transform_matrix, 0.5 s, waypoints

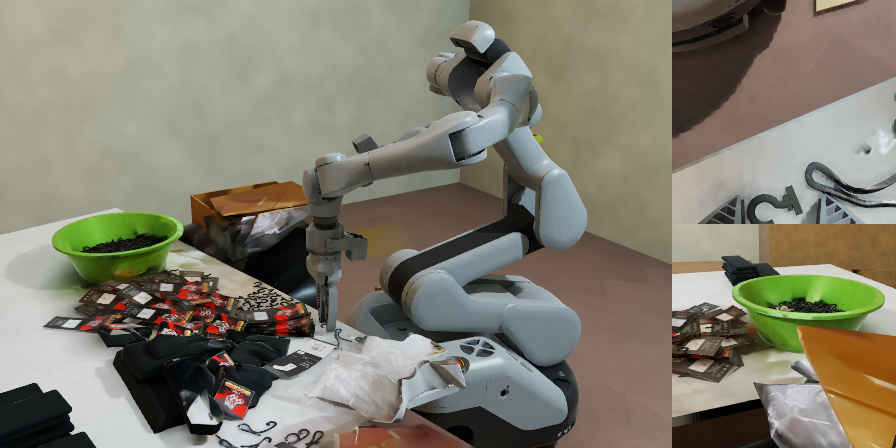R 345 -256 170, 94 1 -35, 1 -100 1, 119. L 495 235 19, -1 1 -100, 1 100 1, 41. Camera 1026 1745 842, -32 -88 -34, -94 34 0
right matrix: 0.349 0.013 0.937 0.345 0.011 -1.000 0.010 -0.256 0.937 0.007 -0.349 0.170; gripper: 0.119
left matrix: -1.000 0.006 -0.006 0.495 0.006 1.000 0.006 0.235 0.006 0.005 -1.000 0.019; gripper: 0.041

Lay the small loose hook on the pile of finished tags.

left matrix: -1.000 0.006 0.005 0.500 0.006 1.000 0.002 0.233 -0.005 0.002 -1.000 0.017; gripper: 0.042
